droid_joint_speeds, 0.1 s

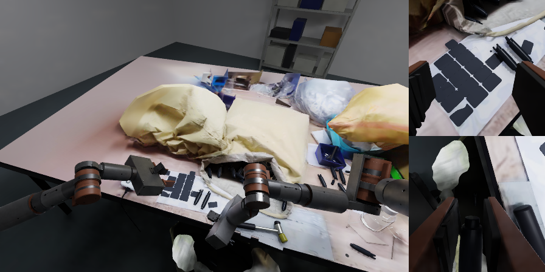R joints -44 78 22 -101 39 86 30, 434 -52 72, 18 28 -94, 83 -55 -1, 17. L joints -106 -67 142 -117 -18 58 -14, 595 125 142, 39 -63 -67, -85 -52 0, 54. Torso joints 465. Base. Camera 152 -2 751, 74 -2 -67, -1 -100 1

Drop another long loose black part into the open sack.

[0.01, 0.00, 0.00, 0.00, 0.00, 0.00, 0.01, 1.00, 0.00, 0.00, 0.00, 0.00, 0.00, 0.00, 0.00, 0.25, 0.000, 0.000, 0.000, 0.00]
